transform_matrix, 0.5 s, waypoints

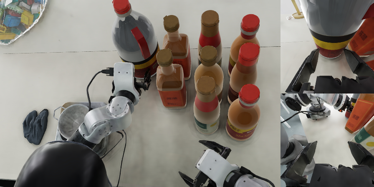R 161 -134 74, 45 78 -44, 88 -48 4, 80. L 392 36 64, 91 -3 -42, -4 -100 0, 63. Camera 8 -181 840, 37 23 -90, 13 -97 -19
right matrix: 0.177 0.878 0.446 0.161 0.405 -0.478 0.780 -0.134 0.897 0.043 -0.440 0.074; gripper: 0.080
left matrix: 0.422 -0.038 0.906 0.392 -0.020 -0.999 -0.033 0.036 0.906 -0.004 -0.423 0.064; gripper: 0.063

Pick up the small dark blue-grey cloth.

right matrix: 0.177 0.877 0.446 0.161 0.405 -0.478 0.779 -0.134 0.897 0.043 -0.440 0.074
left matrix: 0.472 -0.071 0.879 0.367 -0.024 -0.997 -0.068 0.077 0.881 0.011 -0.473 0.090; gripper: 0.062
